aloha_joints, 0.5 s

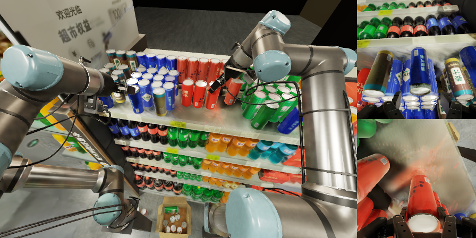R joints 87 -96 67 -75 -70 -53, 468 -130 126, 26 33 -91, -79 61 0, 57. L joints 20 -132 90 -75 -49 -51, 350 250 175, 73 -12 -67, 16 99 0, 72. Camera -79 5 502, 67 4 -75, 8 -100 2
[0.343, -2.309, 1.567, -1.314, -0.862, -0.884, 0.82, 1.512, -1.678, 1.162, -1.310, -1.217, -0.926, 0.65]

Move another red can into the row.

[0.343, -2.309, 1.567, -1.314, -0.862, -0.884, 0.83, 1.521, -1.670, 1.170, -1.328, -1.218, -0.922, 0.83]
